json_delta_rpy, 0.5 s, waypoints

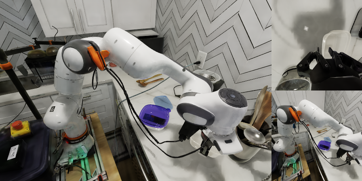R 513 -428 52, 17 8 -98, 90 39 19, 45. Camera 107 -560 593, 36 73 -58, 89 -46 -2

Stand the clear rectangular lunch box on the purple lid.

{"arm": {"position": {"x": -1.5, "y": -0.2, "z": 1.1}, "grip": 0.48}}
